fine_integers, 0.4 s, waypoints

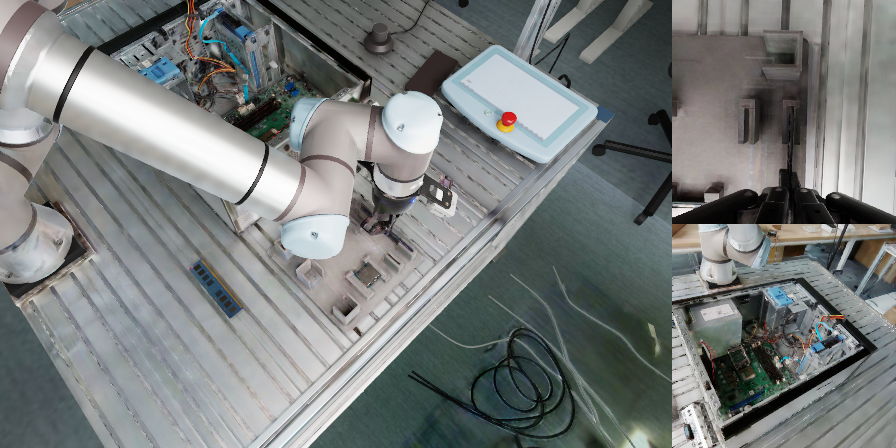R 513 -421 34, 0 1 -100, 100 3 0, 3. Camera 192 -630 763, 31 34 -89, 74 -68 0
51292,-42091,3414,-21863,-22493,-124,305

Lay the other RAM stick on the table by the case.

51102,-42233,8093,-21885,-22511,-105,0
